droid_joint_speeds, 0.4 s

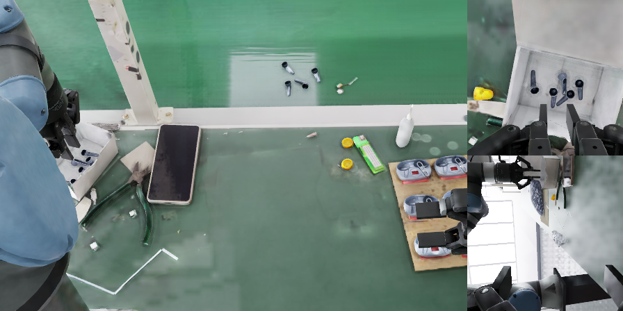R joints -89 -113 -146 0 168 11, 347 -169 151, 2 98 -20, -1 -20 -98, 87. L joints -67 -104 -113 -53 90 -53, 526 382 84, -1 0 -100, 96 -26 -1, 21. Camera -1 2 879, 54 10 -84, 5 -100 -9

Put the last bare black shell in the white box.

[0.00, 0.00, 0.00, 0.00, 0.00, 0.00, 0.00, 0.01, 0.07, 0.01, -0.08, 0.00, 0.01, 0.31]
